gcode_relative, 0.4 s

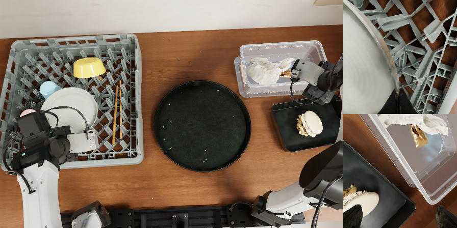R 373 -436 189, 39 -13 -91, 77 -49 40, 67. L 245 333 140, 43 8 -90, -89 -11 -44, 3. Camera 24 18 881, 37 0 -93, -5 -100 -1

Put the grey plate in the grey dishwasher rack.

T1 G91 G1 X0.0 Y0.0 Z0.0 A0.0 B0.0 C0.0 S67.8
T2 G91 G1 X-0.5 Y-0.1 Z-0.2 A0.2 B0.2 C0.3 S0.0
